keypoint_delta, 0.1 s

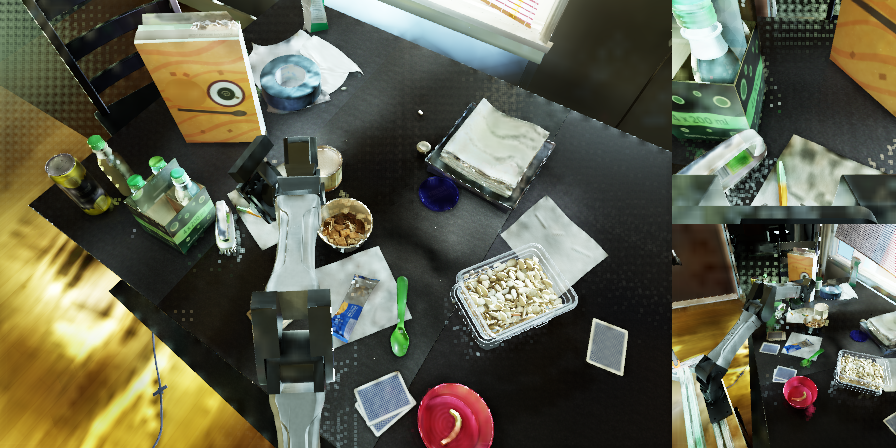R -169 753 469, -73 56 39, 47 0 88, 27. Camera 805, -1 87 49, 100 1 0

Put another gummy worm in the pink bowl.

R493507505498500496502499504
